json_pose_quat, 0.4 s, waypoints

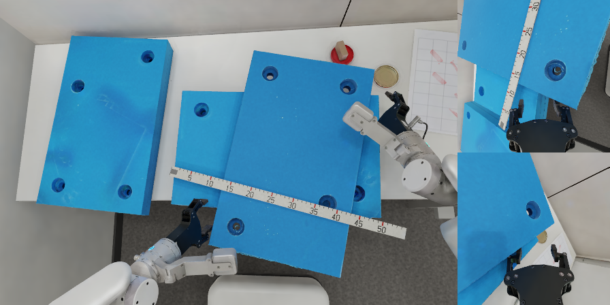R 707 -271 140, 74 6 -67, 60 -48 63, 62. L 458 143 137, 49 -36 -79, -87 -11 -49, 62. Camera 460 4 894, 19 11 -98, 0 -99 -11
{"right": {"position": [0.707, -0.271, 0.140], "rotation": [0.183, 0.780, 0.474, 0.366], "gripper": 0.062}, "left": {"position": [0.458, 0.143, 0.137], "rotation": [0.049, -0.674, 0.665, -0.317], "gripper": 0.062}}

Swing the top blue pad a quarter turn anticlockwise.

{"right": {"position": [0.729, -0.217, 0.144], "rotation": [0.173, 0.737, 0.533, 0.379]}, "left": {"position": [0.442, 0.145, 0.136], "rotation": [0.024, -0.708, 0.644, -0.290]}}
